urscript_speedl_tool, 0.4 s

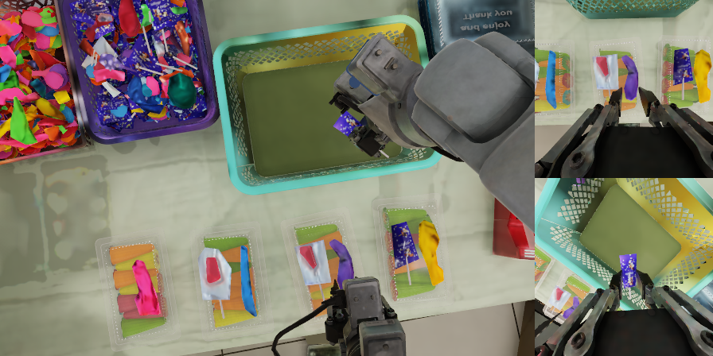R 130 689 122, -14 99 8, 62 3 79, 25. L 116 725 -102, -3 91 40, 99 -2 14, 29. Camera 783, 0 100 8, 100 0 0

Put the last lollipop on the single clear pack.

speedl(in_tool([0.012, -0.035, -0.072, 0.04, 0.03, 0.15]), a=5) # right
rq_move(255) # right
speedl(in_tool([0.032, -0.084, -0.052, 0.00, -0.02, 0.00]), a=5) # left
rq_move(182) # left
